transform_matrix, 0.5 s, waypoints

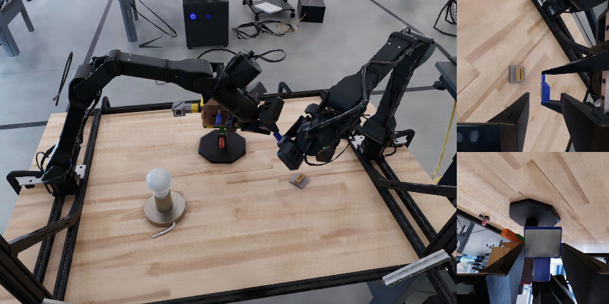R -51 -147 166, 58 44 -69, -73 65 -20, 33. L -36 -113 190, -10 -72 -68, -61 -49 61, 28. Camera -659 95 726, 72 -11 -69, -15 -99 0
right matrix: -0.360 -0.730 0.582 -0.051 -0.617 0.654 0.438 -0.147 -0.700 -0.201 -0.685 0.166; gripper: 0.033
left matrix: 0.782 -0.614 -0.104 -0.036 -0.485 -0.494 -0.722 -0.113 0.392 0.615 -0.684 0.190; gripper: 0.028

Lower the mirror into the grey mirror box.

right matrix: -0.359 -0.730 0.582 -0.051 -0.617 0.653 0.438 -0.147 -0.700 -0.202 -0.685 0.166; gripper: 0.000
left matrix: 0.783 -0.614 -0.104 -0.038 -0.483 -0.494 -0.723 -0.124 0.393 0.616 -0.683 0.181; gripper: 0.027
